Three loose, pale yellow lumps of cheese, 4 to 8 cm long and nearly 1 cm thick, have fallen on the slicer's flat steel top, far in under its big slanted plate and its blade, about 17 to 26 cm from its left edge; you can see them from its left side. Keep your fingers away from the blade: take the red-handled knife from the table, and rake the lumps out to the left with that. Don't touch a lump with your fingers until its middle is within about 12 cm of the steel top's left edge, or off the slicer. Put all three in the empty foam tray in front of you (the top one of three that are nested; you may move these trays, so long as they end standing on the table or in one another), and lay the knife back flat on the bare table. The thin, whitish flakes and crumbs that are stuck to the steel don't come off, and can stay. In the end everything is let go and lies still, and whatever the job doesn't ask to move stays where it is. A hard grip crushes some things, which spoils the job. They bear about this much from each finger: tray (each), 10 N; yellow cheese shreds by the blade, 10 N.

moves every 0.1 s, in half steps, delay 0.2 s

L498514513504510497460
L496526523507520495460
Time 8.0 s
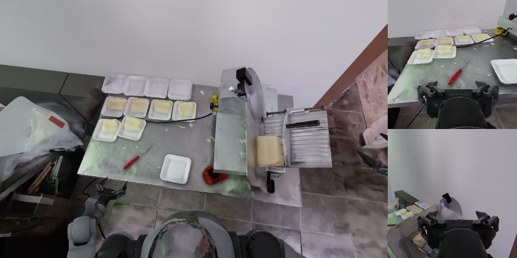C566 R634666312448524582584496554103e628693193 L406780307512560579598508480102e411731160

L486548535511530492460
L486560545512538488472
L478572547512538488484e403528591
L476572547512538490493
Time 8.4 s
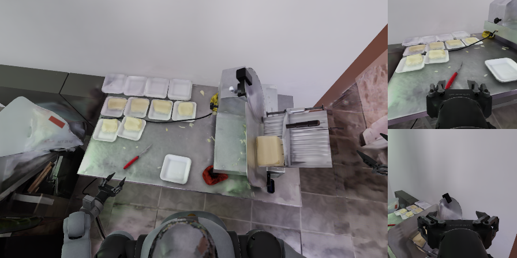C566 R634666312448524582584496554103e628693193 L407787314534552578591505458052e399734170

L477570541510536490500
L477560541510532490500
L479550530507522493500
L480538524503516495500
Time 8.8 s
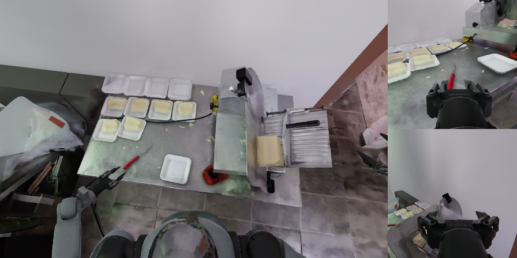C566 R634666312448524582584496554103e628693193 L405798322559540570575504434045e384740189

L490520512502508498500
L491508506
hold
hold
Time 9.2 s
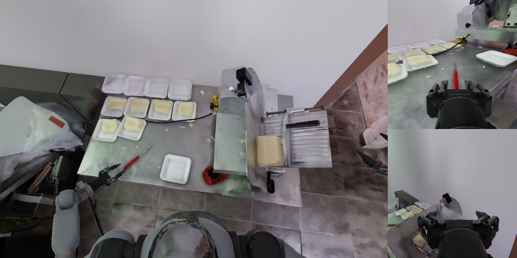C566 R634666312448524582584496554103e628693193 L403802325565538566570504429045e380744199

hold
hold
L510508510500500498489
L520514519501500496489
L532522531503500495492
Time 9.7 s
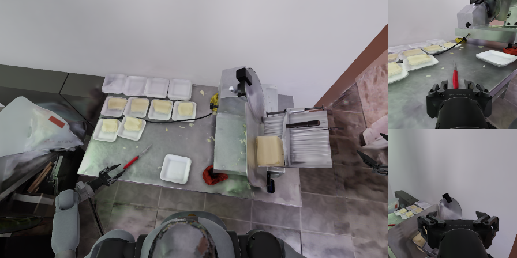C566 R634666312448524582584496554103e628693193 L403803325565537566570504429044e380744200

L538530538505500495500
L531528533
L519528523
L506518511
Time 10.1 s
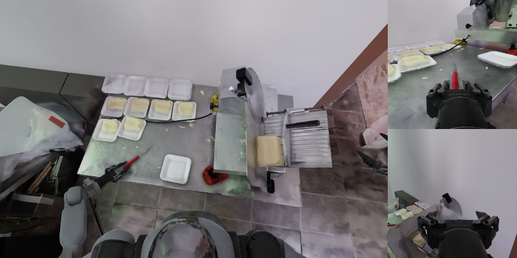C566 R634666312448524582584496554103e628693193 L410808332567533567570503429034e382750205

L503512504
L498506502
hold
hold
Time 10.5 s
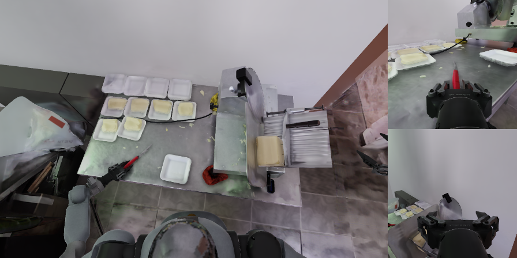C566 R634666312448524582584496554103e628693193 L411811333566533567570504429034e384752207

hold
L500502500500500500466
L500500500500500500466
L500500498500500500478
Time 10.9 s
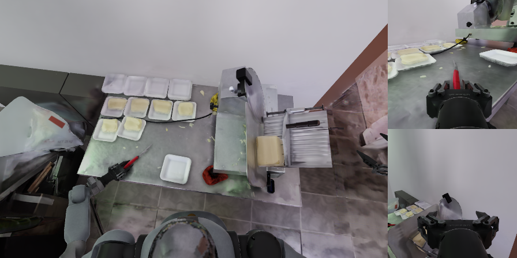C566 R634666312448524582584496554103e628693193 L411811334566533567570504429028e384752207

L500500498500500500482
L500500500500500500482
L500500500500500500482
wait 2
L500470500
L500440500
L518400507500504502490
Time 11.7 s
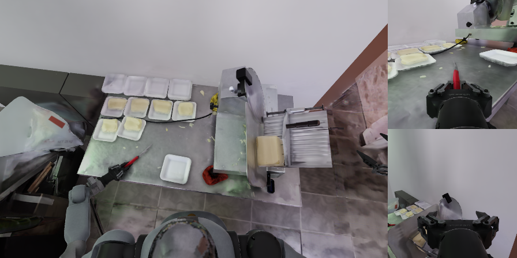C566 R634666312448524582584496554103e628693193 L411810333566534567570503429018e383751206

L535378512501506504490
L571380519501512508490
L594396523500518510490
L608404525498520511490
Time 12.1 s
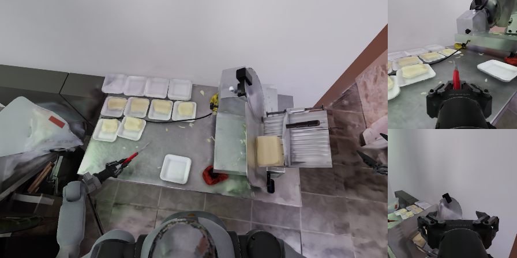C566 R634666312448524582584496554103e628693193 L415792335567536565569503428018e379746204

L607406527498518511490
L610410524498520511490
L610412524498520511490
L613420526498520513490
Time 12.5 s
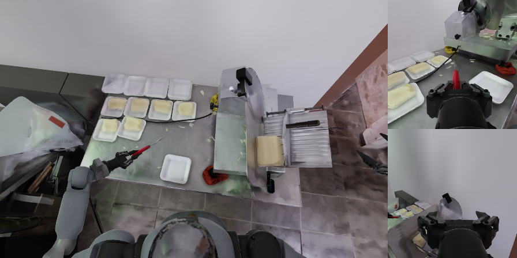C566 R634666312448524582584496554103e628693193 L437773340571545554558505419018e372741215

L617428525498520513490
L621436526498520513490
L621444528496522513490e506486641
L626454529496522513490e502454652
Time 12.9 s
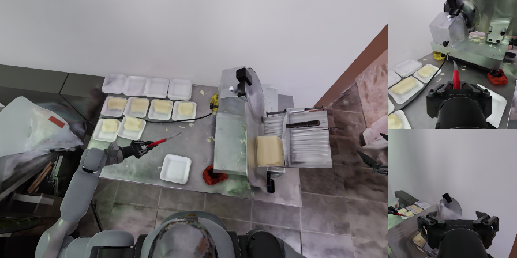C566 R634666312448524582584496554103e628693193 L457761345573552545548507413018e369738233

L622464532496520513490
L620480531495522515490
L614490534493520518490
L618496535493520518490e557378650
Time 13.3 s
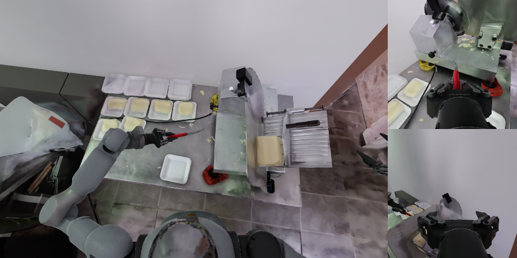C566 R634666312448524582584496554103e628693193 L484752351574560531534507406018e370728264

L617498537495520517490
L605498537495518515490
L596496533494514513490e597430594
L569496532498510511490
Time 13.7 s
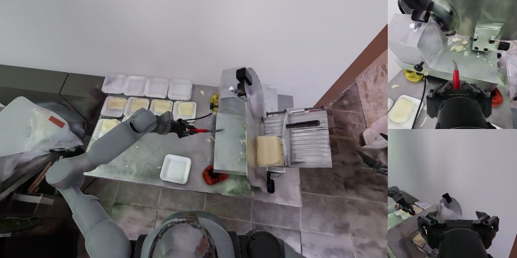C566 R634666312448524582584496554103e628693193 L509751357570569517518506402018e382706293

L551496523497508507490
L521500516
L504498509e507480505
L497498505e498482500
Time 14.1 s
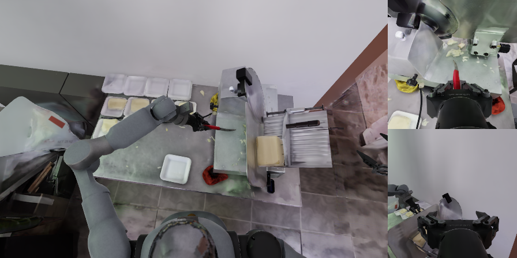C566 R634666312448524582584496554103e628693193 L524750361567574509509504400018e397697306

L496498503
hold
hold
hold
